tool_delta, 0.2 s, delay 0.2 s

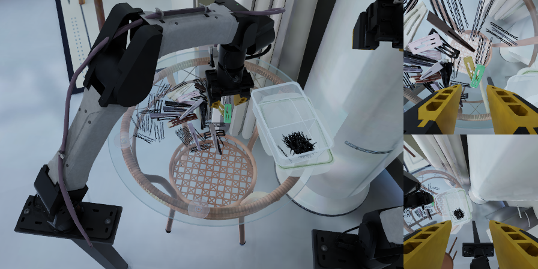R 312 386 439, 7 89 45, 99 -3 -11, 60. L 62 644 519, -2 100 -1, 98 2 19, 41. Camera 695, 0 84 55, 100 0 0

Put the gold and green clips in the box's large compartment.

R500500500500500500501 L496502527501499501499
